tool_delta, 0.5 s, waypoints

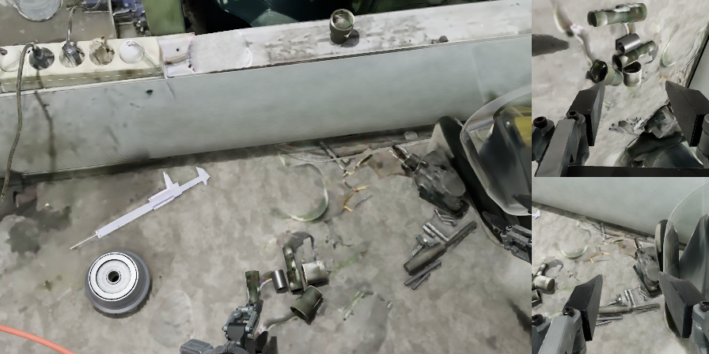R 318 911 303, -37 70 61, 86 0 51, 49. L -7 1073 181, 26 77 59, -13 -57 81, 50. Camera 1201, 0 93 36, 100 0 0

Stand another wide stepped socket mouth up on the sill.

R500499500500500500501 L470481541508499457498
